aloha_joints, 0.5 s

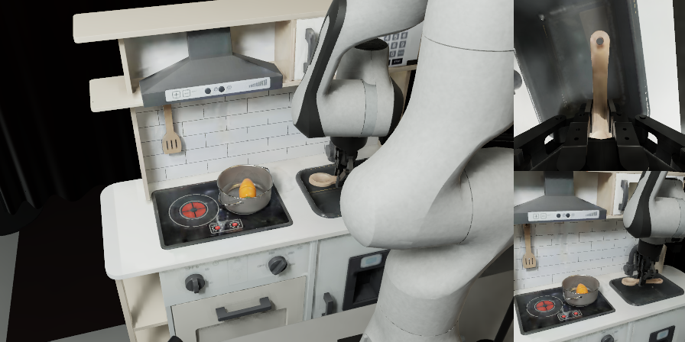R joints -6 7 -1 -159 7 174 42, 414 -62 59, 14 -1 -99, -97 19 -14, 15. Camera -401 340 738, 78 -20 -60, -26 -97 -1
[-0.112, 0.115, -0.018, -2.770, 0.122, 3.029, 0.730, 0.18]

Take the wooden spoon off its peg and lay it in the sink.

[-0.336, 0.294, 0.143, -2.649, 0.313, 3.026, 0.545, 0.00]
